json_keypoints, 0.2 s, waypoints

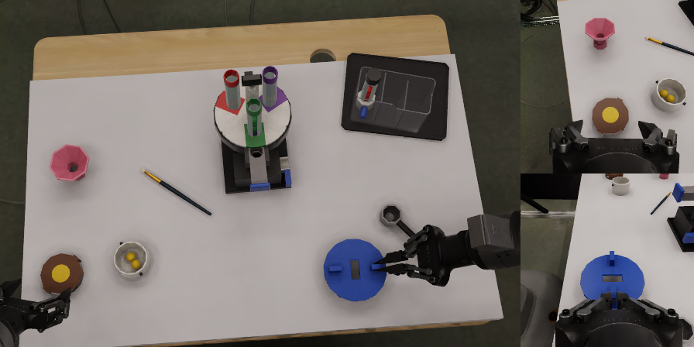R 370 -163 55, 1 70 -72, 100 -3 -1, 8. L 372 370 75, 51 -12 -85, -24 -97 0, 80. Camera 175 44 1147, 32 -2 -95, -7 -100 0
{"right": {"points": [368.6, -246.9, 140.6, 356.2, -162.7, 54.8, 384.1, -163.4, 54.6]}, "left": {"points": [310.5, 385.2, 176.8, 360.4, 321.8, 74.9, 384.0, 418.7, 75.0]}}

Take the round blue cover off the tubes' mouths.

{"right": {"points": [366.6, -250.3, 129.8, 357.1, -167.1, 43.3, 377.1, -167.3, 43.2]}, "left": {"points": [310.5, 385.4, 176.5, 360.2, 321.7, 74.6, 384.0, 419.1, 74.7]}}
